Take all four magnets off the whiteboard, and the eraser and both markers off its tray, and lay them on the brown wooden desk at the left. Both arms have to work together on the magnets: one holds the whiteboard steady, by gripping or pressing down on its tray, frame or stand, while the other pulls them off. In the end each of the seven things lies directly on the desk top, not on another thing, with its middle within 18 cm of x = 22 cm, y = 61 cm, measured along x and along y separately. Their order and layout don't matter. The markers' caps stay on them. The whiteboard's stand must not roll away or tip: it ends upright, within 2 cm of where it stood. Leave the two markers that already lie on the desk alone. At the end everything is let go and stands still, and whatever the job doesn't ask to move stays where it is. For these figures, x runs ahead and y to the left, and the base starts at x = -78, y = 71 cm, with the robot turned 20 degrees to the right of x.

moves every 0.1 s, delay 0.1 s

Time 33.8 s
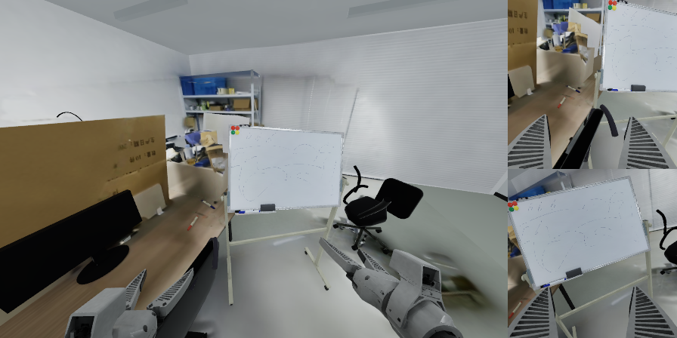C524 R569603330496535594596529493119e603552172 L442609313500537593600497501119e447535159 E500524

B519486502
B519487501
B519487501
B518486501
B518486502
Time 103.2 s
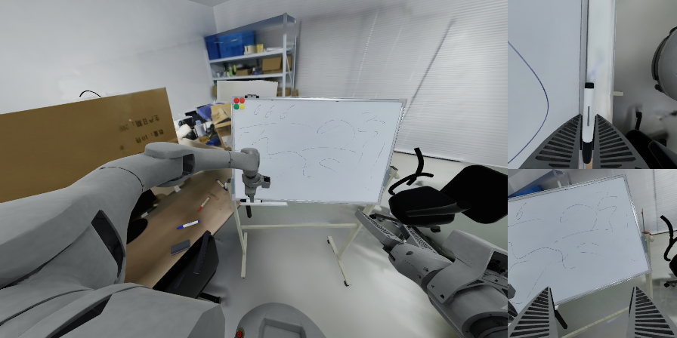C535 R583603318515535593592529474119e586552157 L484667404494597523496523403019e441541334 E512536

L500505502
L502506500
L501505500
L501503500
L501502500
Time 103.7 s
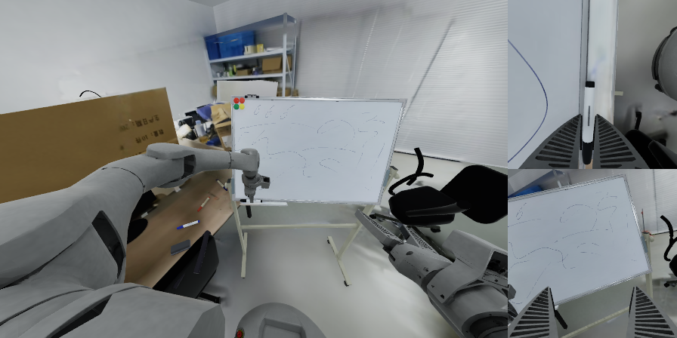C535 R583603318515535593592529474119e586552157 L483669404494597523497522403019e442541334 E512536

L501502500
L501502500
L501502500
L502502500
L501501501
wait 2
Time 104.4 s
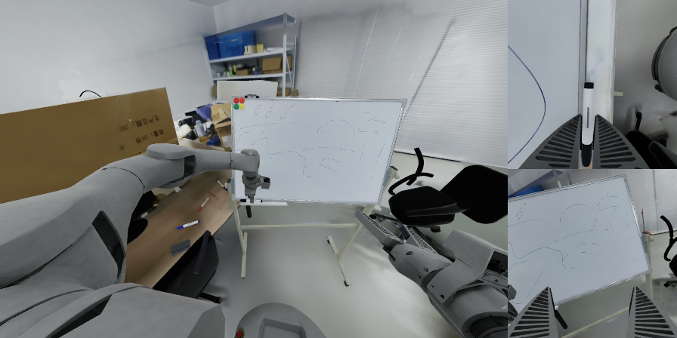C535 R583603318515535593592529474119e586552157 L484669404494597523496522403019e442541334 E512536

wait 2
L500502501
L500504501
L500504501
L500500500
L500500500
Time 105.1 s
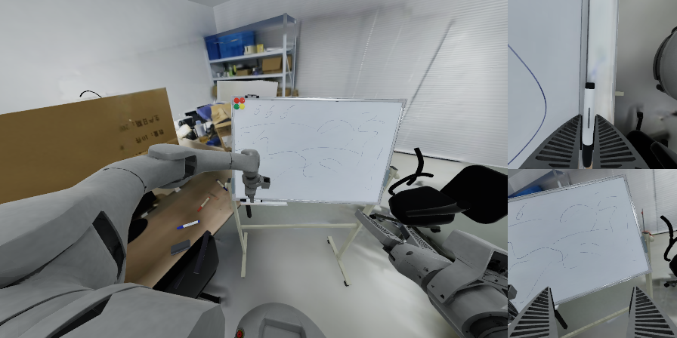C535 R583603318515535593592529474119e586552157 L484669405494597523496523403019e443542334 E512536

hold
hold
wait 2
L500501500
L500503500
L500503499
